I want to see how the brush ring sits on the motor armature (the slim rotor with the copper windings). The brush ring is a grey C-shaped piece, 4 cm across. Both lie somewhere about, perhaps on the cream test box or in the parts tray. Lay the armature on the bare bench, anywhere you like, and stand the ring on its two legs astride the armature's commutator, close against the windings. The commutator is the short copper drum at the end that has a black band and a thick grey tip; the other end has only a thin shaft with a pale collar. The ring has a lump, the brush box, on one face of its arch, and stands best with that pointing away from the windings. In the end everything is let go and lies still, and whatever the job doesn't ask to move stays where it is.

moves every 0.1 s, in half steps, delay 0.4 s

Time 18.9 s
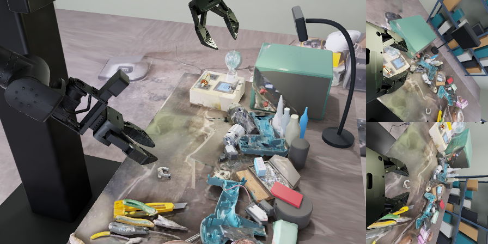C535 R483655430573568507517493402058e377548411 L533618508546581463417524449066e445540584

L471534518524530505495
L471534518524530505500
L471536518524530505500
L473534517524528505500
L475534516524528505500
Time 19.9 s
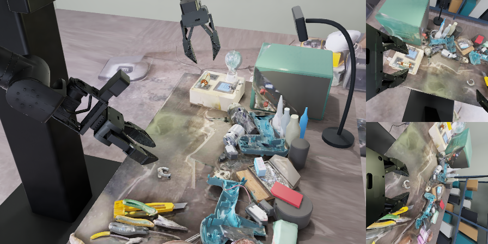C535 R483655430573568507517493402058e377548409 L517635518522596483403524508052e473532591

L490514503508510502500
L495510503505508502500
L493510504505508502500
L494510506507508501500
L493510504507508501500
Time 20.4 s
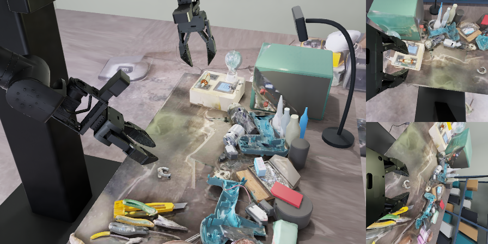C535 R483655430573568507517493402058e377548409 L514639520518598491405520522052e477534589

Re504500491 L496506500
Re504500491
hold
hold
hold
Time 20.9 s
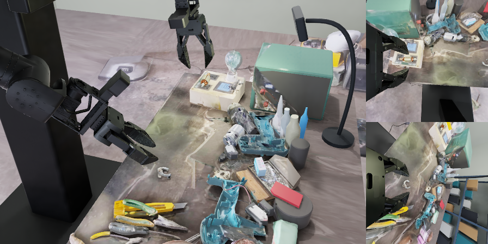C535 R483655430573568507517493402058e377549409 L512642521516598495406517530052e479535587

hold
R503506501 L505504502
R503510501 L508510502
R504510500 L507510501
R505510502 L509510500
R505510502 L511510499
R505510502 L511510499
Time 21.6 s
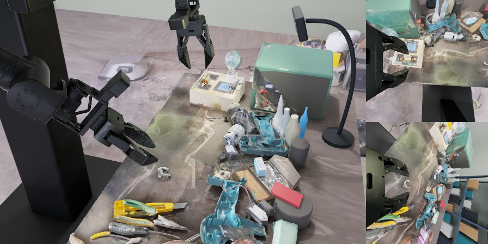C535 R483656430573568507517493402058e378549408 L513643521517599495406517530052e479536587

R507510501 L511510499
R508510502 L511510499
R506510503 L512508500
R505510502 L510508501
R505510502 L510510501
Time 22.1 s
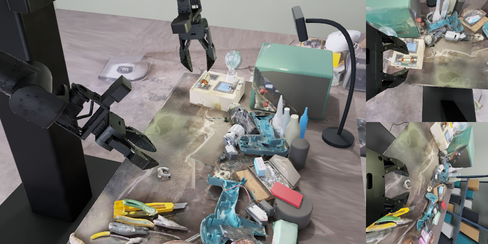C535 R484659429573568507517493402058e380551409 L514645522516599495406517530052e479537586

R507510501 L509510500
R505510502e515508489 L509510500
R505512502e515508489 L509510500
R504510500 L510510501
R506510499 L510510501
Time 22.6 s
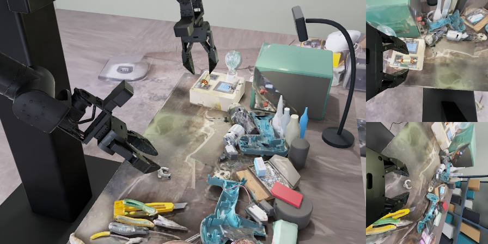C535 R484662429573568507517493402058e382552410 L516648522516599495406517530052e479537585

R507510501 L508512502
R505510502 L505510502
R505510502 L506510503
R505512502 L506510503
R505510502 L506510503
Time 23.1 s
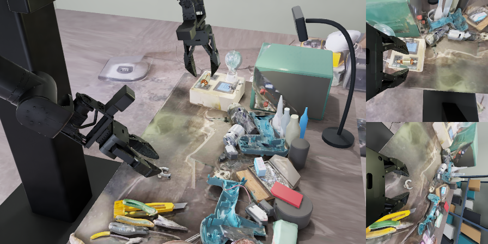C535 R485665429573568507517493402058e385554409 L518651523516599495406517530052e479538585

R505508502e513506490 L505512502
R505506502e514504488 L506512503
R506504499 L506510503
R504504500 L505504502
R504506500
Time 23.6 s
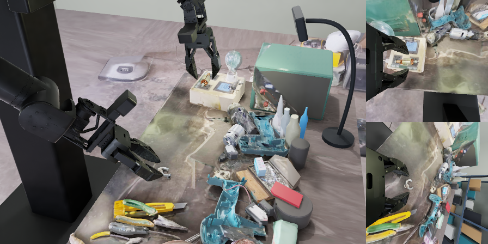C535 R486668429573568507516493402058e387556410 L519654524516599495406517530052e479539584

R504506500
R507506501
R505506502
R500500500 L500500500
R500500500
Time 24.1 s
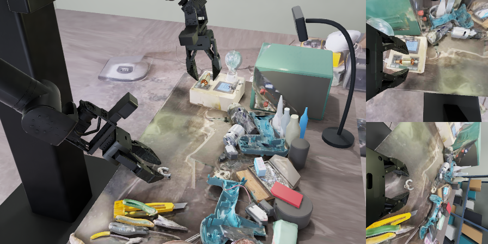C535 R486670429573568507517493402058e389557409 L519655525516599495406517530052e479539584

hold
hold
hold
hold
hold
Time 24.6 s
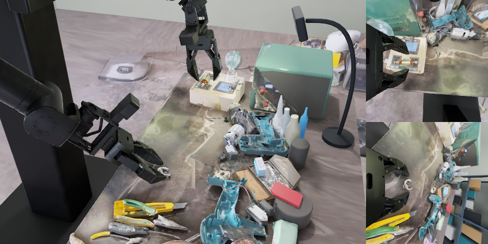C535 R487670429573568507517493402058e390557409 L520655524517598495406518530052e479539584

hold
R502498499
R503498498
R503498498499500498471 L500500500500500500464
R503498498501500497471 L502500499500500500464
R502500499500500500477 L500500500500500500472
R497502499501500502490 L502500499500500500489
R497502499500500500490 L502500499500500500490
R496502497500500500490 L500500500500500500490
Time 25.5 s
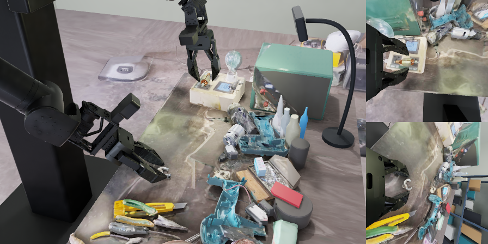C535 R488670429574567508517493402046e390557409 L520655525517598495406517530036e479539584

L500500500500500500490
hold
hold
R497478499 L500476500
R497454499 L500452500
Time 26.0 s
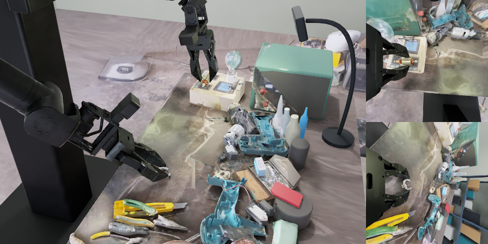C535 R488670429574567508517493402040e390557408 L520655525517598495406517530027e479539584

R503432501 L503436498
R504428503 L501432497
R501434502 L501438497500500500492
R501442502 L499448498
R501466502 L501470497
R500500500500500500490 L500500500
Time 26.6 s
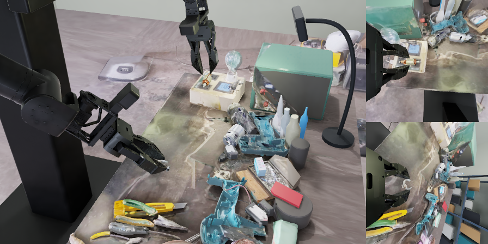C535 R488662429573568508517493402040e385553406 L520646525516599495406517530022e480535587

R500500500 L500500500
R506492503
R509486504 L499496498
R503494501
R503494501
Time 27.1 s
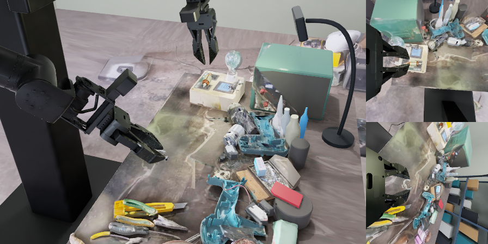C535 R487655429572569507517493402040e380549403 L520638525516599495406517530017e482531589

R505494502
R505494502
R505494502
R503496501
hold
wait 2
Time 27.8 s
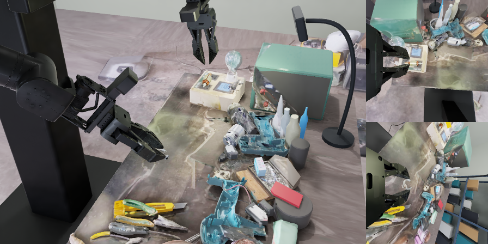C535 R487654429573568508517493402040e380549403 L520638524516599495406517530017e482531589

L500500500500500500536
L500500500500500500536
L500500500500500500528
L500500500500500500511
hold
hold
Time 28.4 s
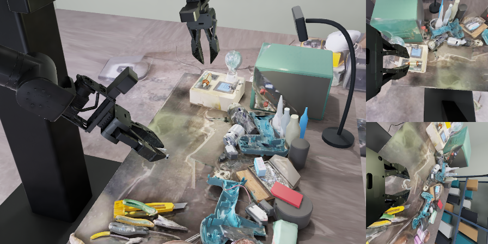C535 R487653429573568508517493402040e380549403 L520638524516599495406517530033e482531589

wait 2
L503524501
L507550501
L505562502
L505560502500498500500
L503548501
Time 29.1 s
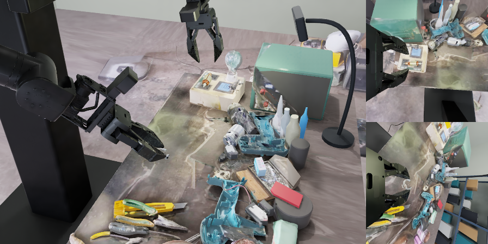C535 R487653429573568508517493402040e380549403 L520639524516599495406517530052e482532589

L499540503
L499530503
L499524503
L500512500
L500506500
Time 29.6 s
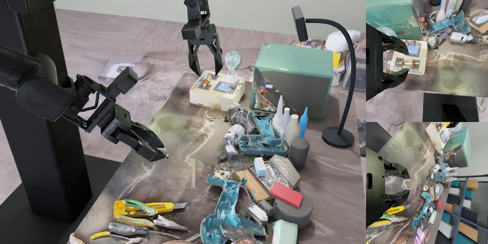C535 R487653429573568508517493402040e380549403 L521651524517598495406517529052e480538585

L500502500500500500464
L498502501500500500464
L498502501500500500472
L500502500500500500489
L498502501500500500490
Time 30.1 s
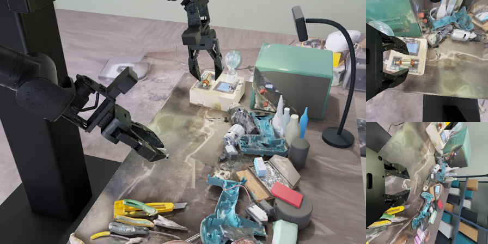C535 R487653429573568508517493402040e380549403 L521655524516599495406517529048e479540583

L498500501500500500490
L500500500500500500490
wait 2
L498486501
L498470501
L503456501
L504452500
L503458498
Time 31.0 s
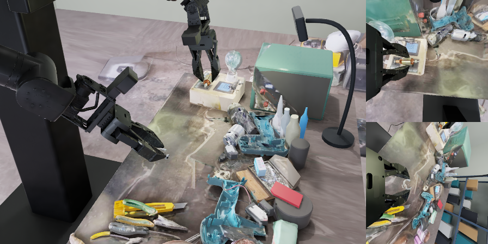C535 R487653429573568508517493402040e380549403 L521655524516599495406517529027e479539584

L503466498
L504480500
L504490500
L503496501
hold
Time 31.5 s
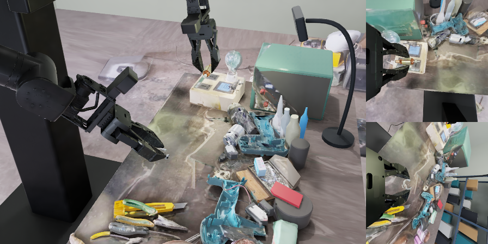C535 R487653429573568508517493402040e380549403 L520645524516599495406517529027e480535587

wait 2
R499486494 L491490480500498500490
R497474490 L480484461500494500490
R496472489 L468494435497494499490
R492476491 L467504429497494499490
R493478492 L464510428498494501490
R493480492 L469514433498494501490
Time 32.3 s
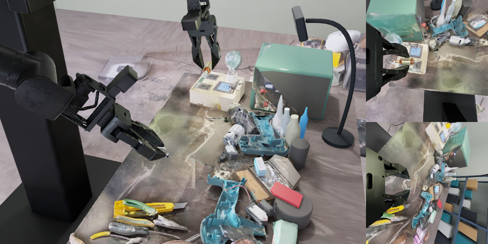C535 R488651428573568508517493402040e380548402 L520643523517599496405517528027e480536586

R496480493 L467518434498494501490
R495482491 L467520434500494500490
R497490495 L467522434500494500490
R496498497 L467524434498494501490e472548433
L469526437500492500490e463544434
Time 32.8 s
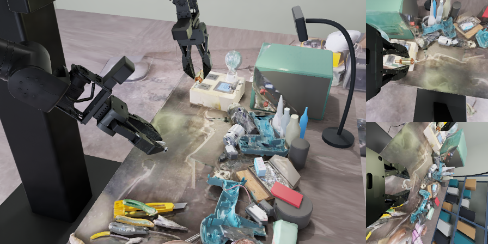C535 R487645426573568508517493402040e377545399 L512644507517598496404518521027e478549574

L462532441501492502490
L464534440501492502490
L468534440500492500490
L469538442500494500490e446526432
L468544447501492502490e438522434
